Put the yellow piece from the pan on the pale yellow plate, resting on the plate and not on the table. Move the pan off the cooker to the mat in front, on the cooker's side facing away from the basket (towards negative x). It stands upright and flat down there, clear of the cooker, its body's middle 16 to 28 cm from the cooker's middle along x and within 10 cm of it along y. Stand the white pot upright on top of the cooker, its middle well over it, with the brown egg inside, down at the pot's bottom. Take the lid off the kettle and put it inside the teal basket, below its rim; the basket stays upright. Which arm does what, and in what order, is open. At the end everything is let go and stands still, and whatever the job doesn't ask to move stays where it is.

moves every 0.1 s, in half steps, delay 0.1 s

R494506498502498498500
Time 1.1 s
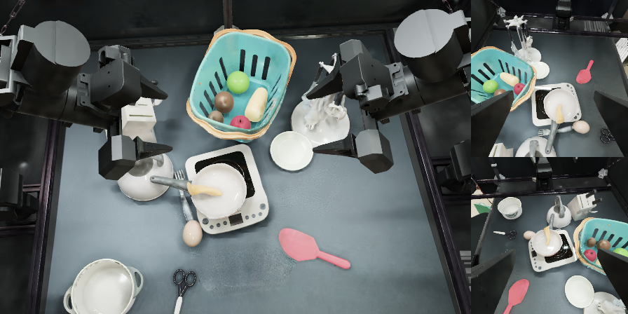C568 R528628317421562497497502600087 L474629319576564512515500401086

R476526493510490491500
R457552484519478481500
R439578475527466475500
R431600469532456470500
R430622466532450466500
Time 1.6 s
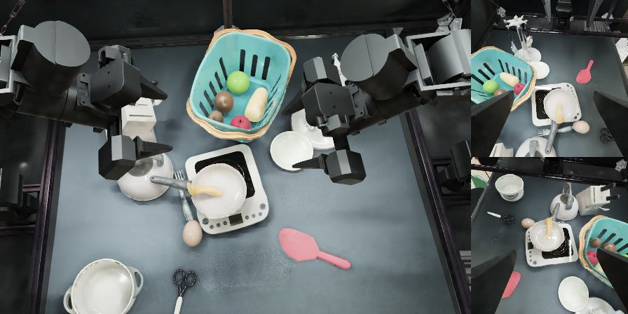C568 R517644313434575493476487596086 L474629319576564512515500401086

R436634463530446465500
R446640461528444467500
R458634464523446471500
R471620471517454475500
R481594477513464481500
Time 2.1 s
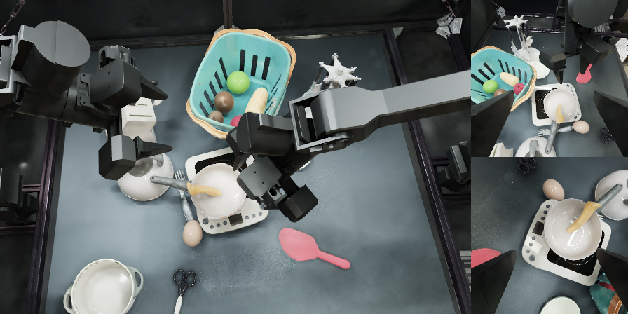C568 R505677305462592487432482571086 L474629319576564512515500401086

R489556485507478488500
R496522494502490496500
R498502496
hold
hold
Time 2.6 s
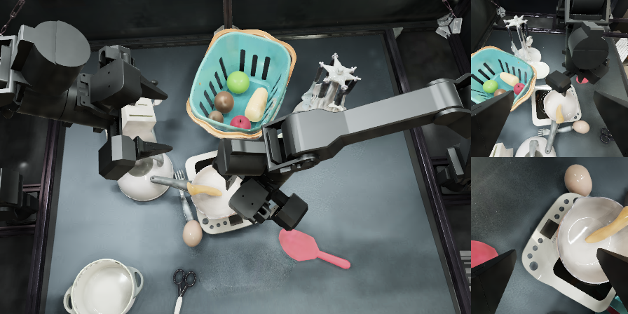C568 R504685303469594487424484563086 L474629319576564512515500401086

hold
R496510498498500500460
R490520497500500500460
R486526495500500500462
R486526495500500500483
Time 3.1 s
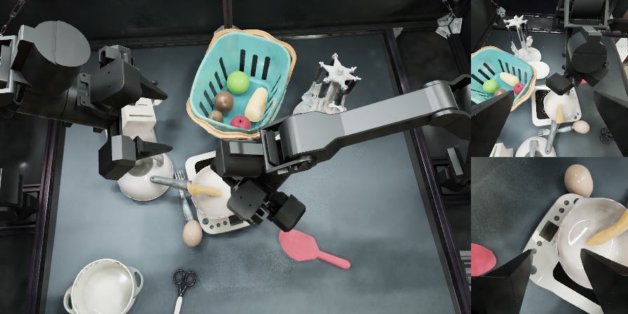C568 R503688302469594486424484563029 L474629319576564512515500401086

R488522495498500500505
R488520497
R492514498
R494510500
R496506498
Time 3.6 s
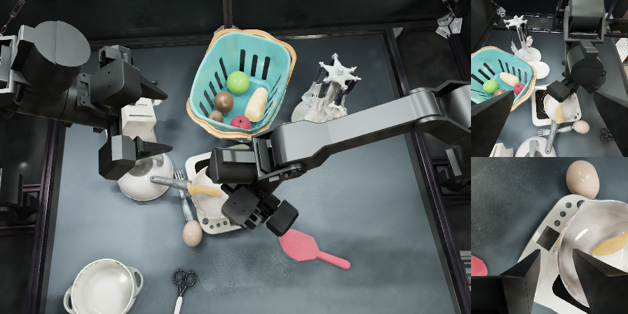C568 R501692301469594486424484563034 L474629319576564512515500401086

R498504500500500500466
R498502500500500500466
R498500500500500500481
hold
hold
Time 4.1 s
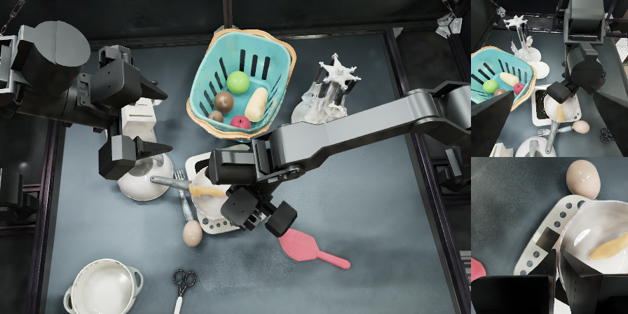C568 R501693301469594486424484563002 L474629319576564512515500401086

hold
R500488500
R500476500
R500470500
R498478500
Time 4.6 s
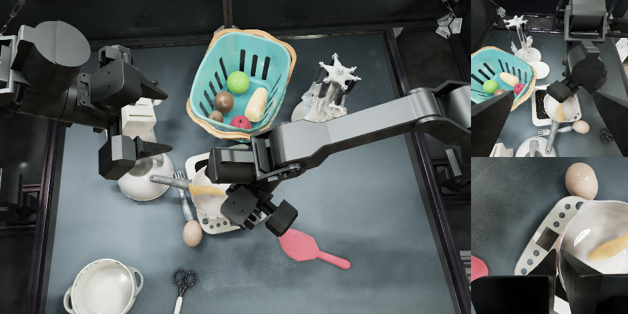C568 R501690301469594486424485563002 L474629319576564512515500401086

R502478496
R504476494
R504476496
R502488496
R500498498
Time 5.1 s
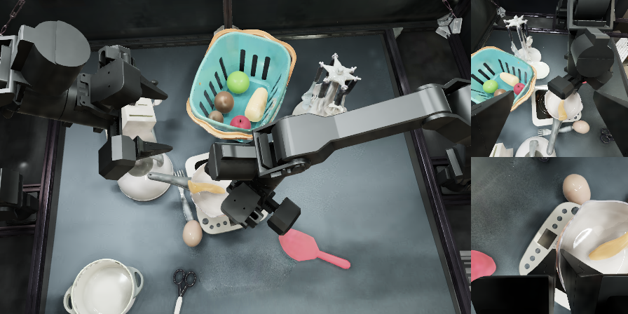C568 R501685301469594485424485563002 L474629319576564512515500401086

R500498500
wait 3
R511508473500488500498
R545528404500454500498
R592550336502418500498
R634564308500398500498
R642558337500404500498
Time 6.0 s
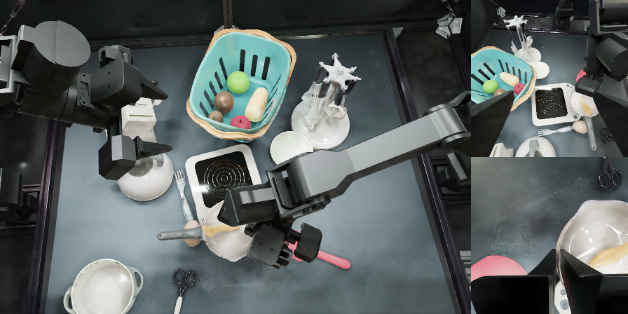C568 R518694274479594473403485521002 L474629319576564512515500401086

R605538399498434500498
R546514460498472502498
R508502494
hold
hold
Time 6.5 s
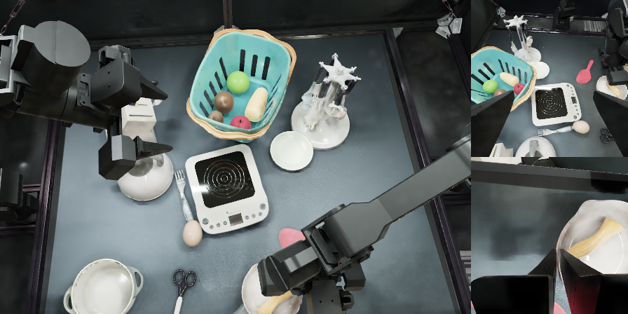C568 R531698262488594467401485493002 L474629319576564512515500401086

hold
R500510500
R500522498
R502522498
R500514500
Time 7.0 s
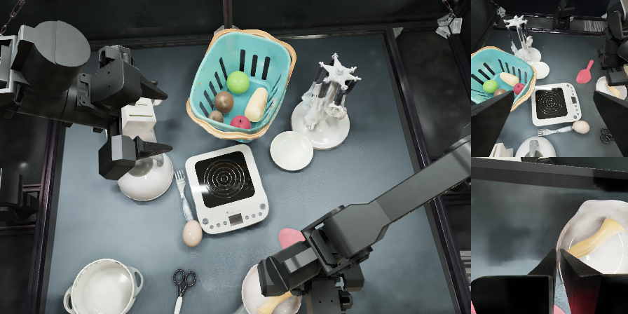C568 R531701261488594467401484493002 L474629319576564512515500401086

R500504500500500500529
R500502500500500500529
R498500500500500500523
hold
hold
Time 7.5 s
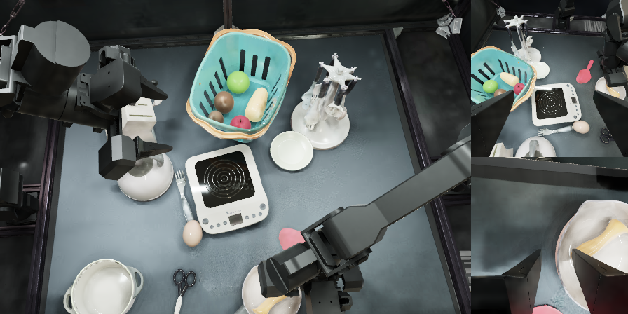C568 R531702261487594467401484493031 L474629319576564512515500401086

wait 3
R502490506
R503478510
R505470510
R504468508
R504476508
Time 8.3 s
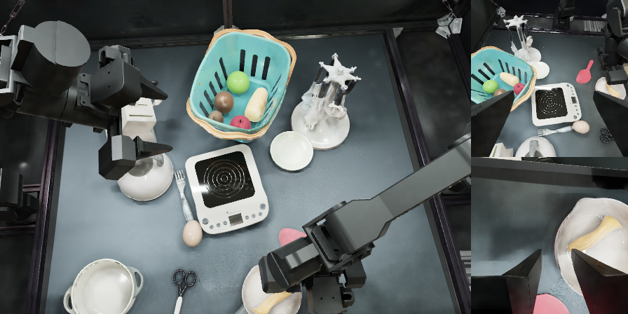C568 R532697263488594467401485493031 L474629319576564512515500401086

R498484500502512498513
R492490496506524496513
R488490491508530496507
R488492493508532496500
R488492493508532494500
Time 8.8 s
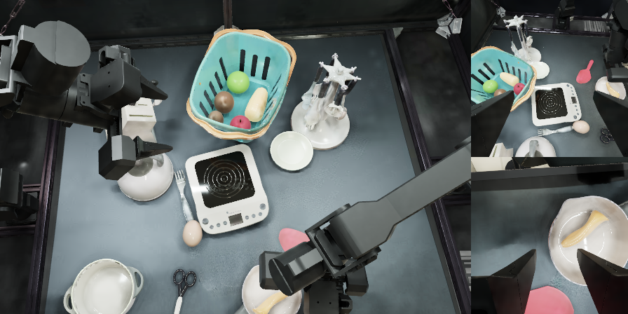C568 R530694263484595475401486510043 L474629319576564512515500401086

R488490491508532494500
R486494491510534497500
R488498493510536495500
R488500493510536495500
R486498493508534496500
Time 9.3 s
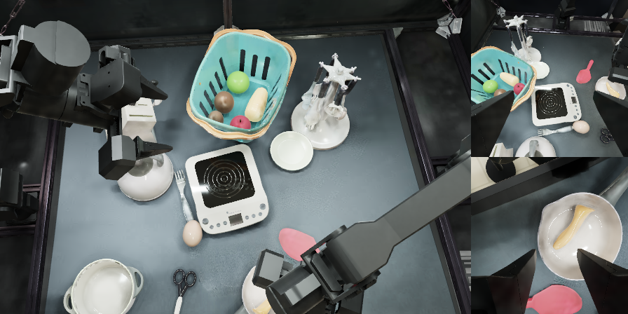C568 R527693260482598488408488538043 L474629319576564512515500401086

R492500496506522498500
R492498496504520498500
R492500496506522496500
R492498494506524496500
R492500496506522496500
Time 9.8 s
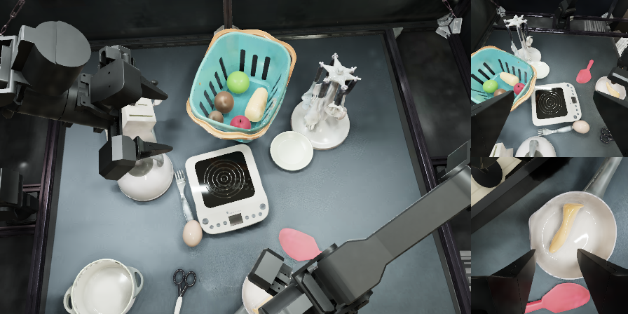C568 R524693259483598496417487554043 L474629319576564512515500401086

R494500494506520496500
R494500494506520496500
R494500498504516498500
R494500498504516498500
R492498496506520498500
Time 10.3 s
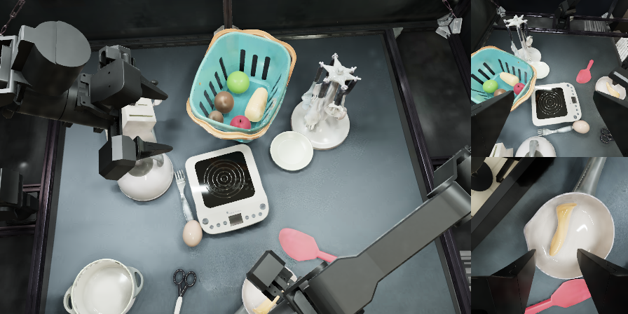C568 R523693258485599504426486566043 L474629319576564512515500401086

R492498494506522498500
R496500498504516498500
R494498496504516498500
R494498496504518496500
R492498494506522498500
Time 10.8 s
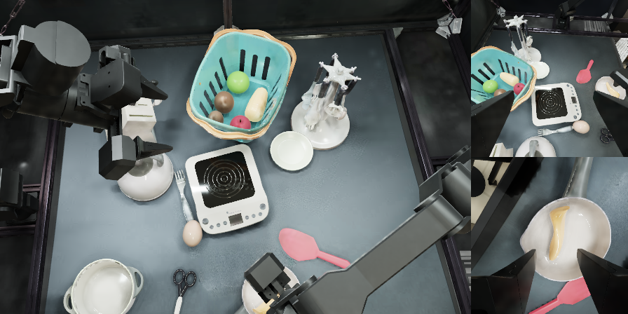C568 R521693257488599510437484576043 L474629319576564512515500401086

R496500498506516498500
R498500498502508498500
hold
hold
hold
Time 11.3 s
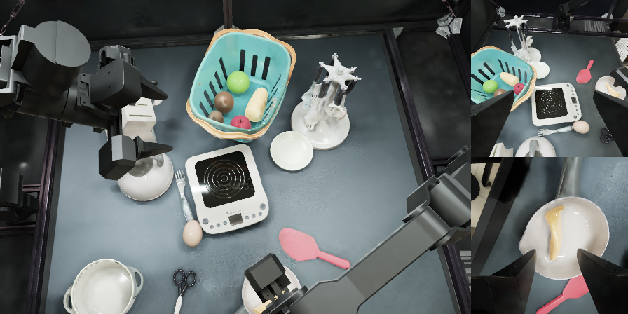C568 R520692257490598515445482581043 L474629319576564512515500401086

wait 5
R498504504486502505500
R496510510469504510500
R493514514463504512500
R493510514463504512500
R492516506478502507500
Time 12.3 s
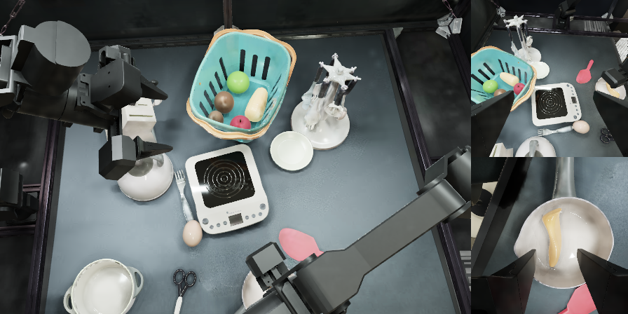C568 R519695258484599496448495585043 L474629319576564512515500401086

R494526502492500502500
R492526498
R496530496
R494530498
R494528498
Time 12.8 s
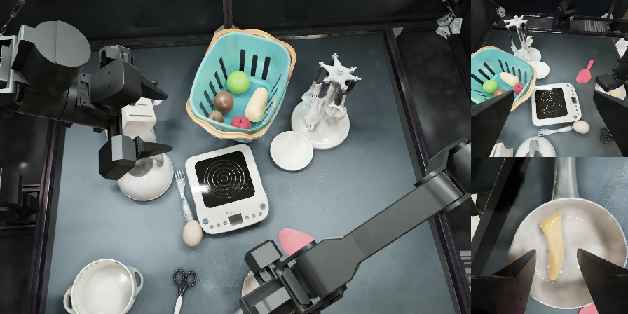C568 R518701258483598489448500585043 L474629319576564512515500401086

R496518500
R498512500
R500506502502500500460
R500502502500500500460
R500502502500502500471
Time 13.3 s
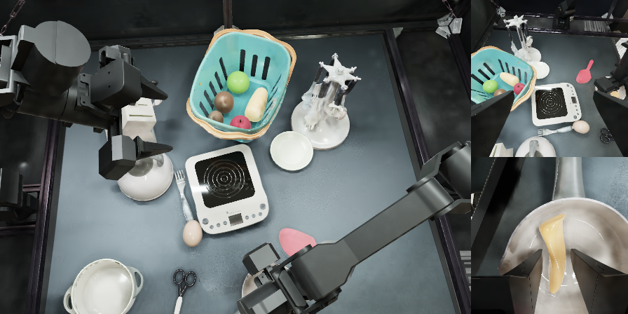C568 R518704258483598489448500585015 L474629319576564512515500401086

R500500502500502500486
R500498500500500500487
R500500502500500500487
R500488500
R500476502
R500470500
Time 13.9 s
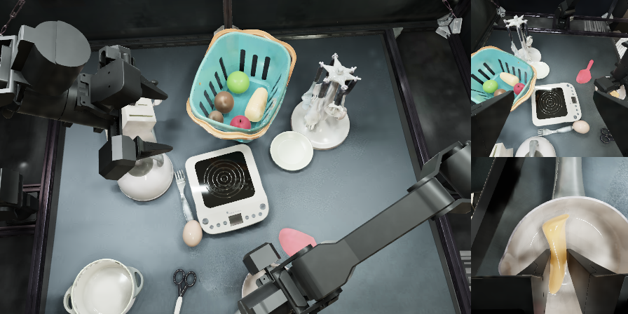C568 R518702258483598489448500585014 L474629319576564512515500401086

R500468500
R500470500
R500468502
R500476500
R502478502
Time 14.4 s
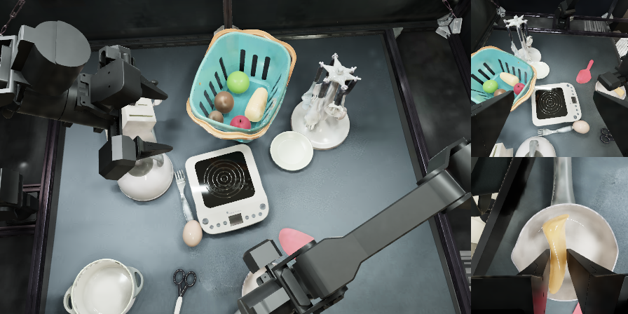C568 R518696258483598489448500585014 L474629319576564512515500401086

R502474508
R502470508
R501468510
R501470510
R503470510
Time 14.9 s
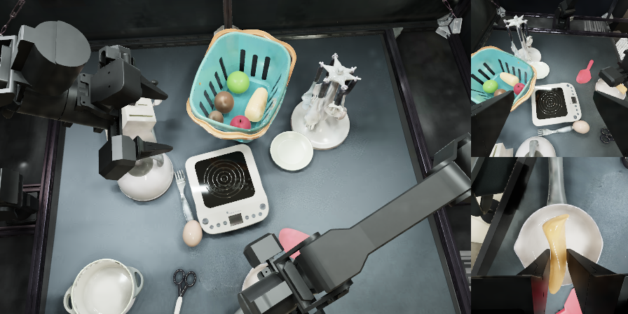C568 R518688260482598489448500586014 L474629319576564512515500401086

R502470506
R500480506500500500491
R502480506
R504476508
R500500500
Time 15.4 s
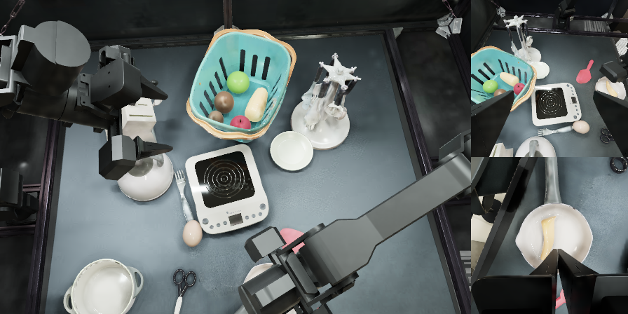C568 R518683262483598490448500585000 L474629319576564512515500401086

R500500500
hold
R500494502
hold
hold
